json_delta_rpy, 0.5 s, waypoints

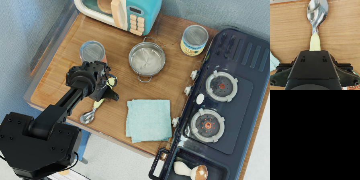R 290 70 13, 0 -1 -100, 5 100 -1, 21. Camera 103 -118 771, 29 15 -94, 44 -90 0

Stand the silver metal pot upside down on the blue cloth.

{"arm": {"position": {"x": 1.8, "y": 1.8, "z": 3.8}, "rotation": {"roll": 0.1, "pitch": -0.7, "yaw": 0.8}, "grip": 0.67}}
